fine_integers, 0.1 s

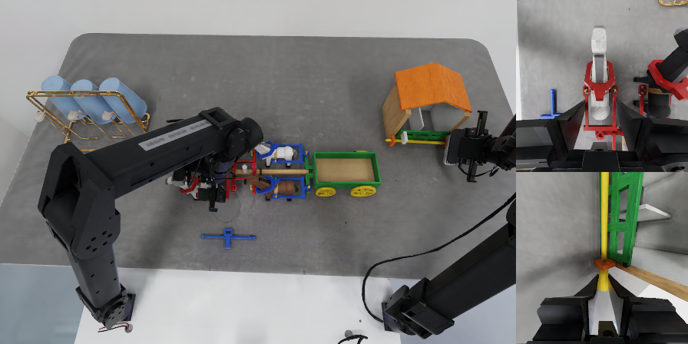R 425 -526 29, 60 -1 -80, 80 -4 60, 15. L 275 121 57, -1 30 -96, 100 3 0, 51. Camera 3 -16 717, 43 3 -90, 3 -100 -2
42529,-52626,2855,18906,18189,6197,1485,27469,12058,5709,-20306,-20847,-3067,5119

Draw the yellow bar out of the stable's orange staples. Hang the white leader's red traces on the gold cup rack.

42450,-54283,2954,18920,18195,6242,258,27464,12065,7289,-20284,-20873,-3056,4152
